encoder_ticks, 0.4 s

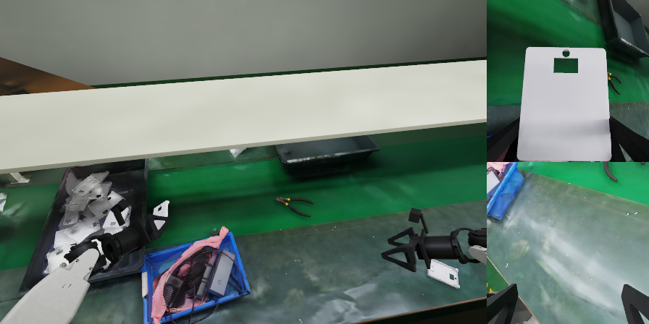R joints -30 -80 66 96 -72 -16 36, 474 -361 172, 30 71 -64, 64 -64 -42, 89. L joints -15 47 -3 -109 92 30 -11, 533 308 208, 72 -46 -52, 0 -75 66, 67. Torso joints -211. Base. Camera 156 60 837, 71 0 -70, -1 -100 0
1704,1142,2802,3142,1226,1867,2457,89,1879,2582,2011,806,3096,2392,1924,67,-211,0,0,2048

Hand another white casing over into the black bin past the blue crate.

1686,1129,2809,3103,1352,1850,2486,90,1904,2582,2026,826,3083,2415,1817,26,-211,0,0,2048
